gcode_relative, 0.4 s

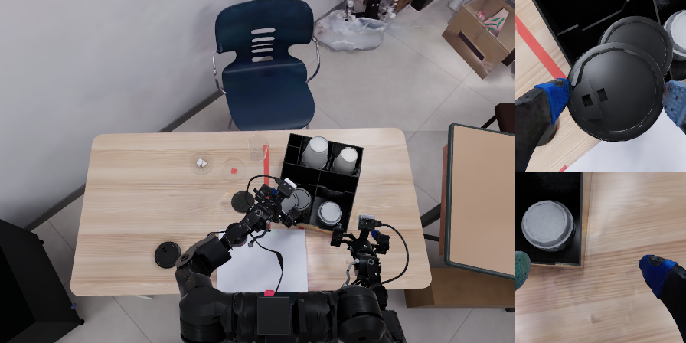R 262 -267 135, 69 -11 -72, -16 -99 0, 94. L 351 -47 155, 49 -44 -75, -67 -75 0, 75. Camera -20 46 1293, 38 0 -92, -1 -100 0

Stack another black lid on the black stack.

T1 G91 G1 X0.0 Y0.0 Z0.0 A0.0 B0.0 C0.0 S94.4
T2 G91 G1 X4.0 Y-11.2 Z-0.2 A0.0 B0.0 C0.0 S61.8
